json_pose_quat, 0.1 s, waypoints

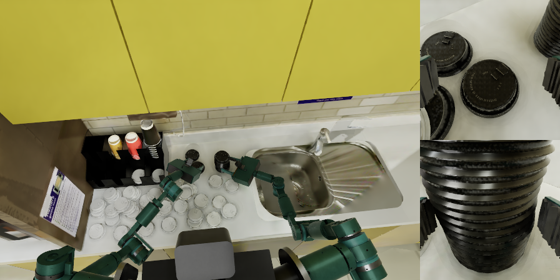R 586 -144 51, 55 79 -26, 82 -57 0, 78. L 588 35 83, 63 -44 -64, -58 -82 -1, 80. Camera -96 -13 1300, 57 -3 -82, -9 -100 -2
{"right": {"position": [0.586, -0.144, 0.051], "rotation": [0.281, -0.705, -0.366, -0.539], "gripper": 0.078}, "left": {"position": [0.588, 0.035, 0.083], "rotation": [0.124, 0.863, -0.276, 0.405], "gripper": 0.080}}

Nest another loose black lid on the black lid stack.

{"right": {"position": [0.586, -0.145, 0.051], "rotation": [0.281, -0.703, -0.368, -0.540], "gripper": 0.074}, "left": {"rotation": [0.126, 0.863, -0.276, 0.403]}}
